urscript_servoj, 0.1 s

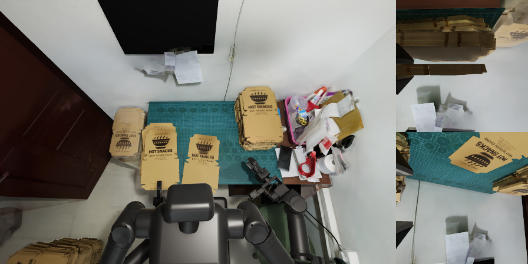R joints 58 -35 -40 -123 48 -42 -5, 280 -312 205, 80 56 -20, 16 12 98, 61. L joints 55 26 -32 -120 103 -42 -41, 177 201 80, 100 5 -3, 3 1 100, 12. Camera 65 -36 1237, 36 1 -93, 0 -100 -1
servoj([1.0062, -0.6050, -0.7031, -2.1465, 0.8345, -0.7372, -0.0803]) # right
rq_move(109) # right
servoj([0.9587, 0.4519, -0.5547, -2.0881, 1.8029, -0.7343, -0.7193]) # left
rq_move(227) # left

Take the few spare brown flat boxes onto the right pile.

rq_move(110) # right
servoj([0.9732, 0.5975, -0.5206, -2.1596, 1.8035, -0.6597, -0.6797]) # left
rq_move(255) # left
